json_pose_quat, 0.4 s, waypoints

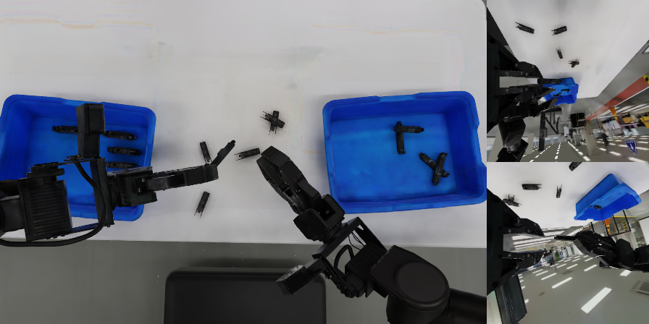R 403 -34 189, 76 65 -3, 19 -19 96, 30. L 375 68 201, 23 -80 -55, -7 -58 81, 13. Camera 300 8 851, 14 0 -99, 2 -100 0
{"right": {"position": [0.403, -0.034, 0.189], "rotation": [0.203, 0.385, 0.604, 0.668], "gripper": 0.030}, "left": {"position": [0.375, 0.068, 0.201], "rotation": [0.458, 0.881, 0.023, 0.119], "gripper": 0.013}}

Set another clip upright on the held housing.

{"right": {"position": [0.415, -0.025, 0.156], "rotation": [0.167, 0.474, 0.707, 0.498]}, "left": {"position": [0.353, 0.071, 0.177], "rotation": [0.332, 0.920, 0.016, 0.207], "gripper": 0.000}}
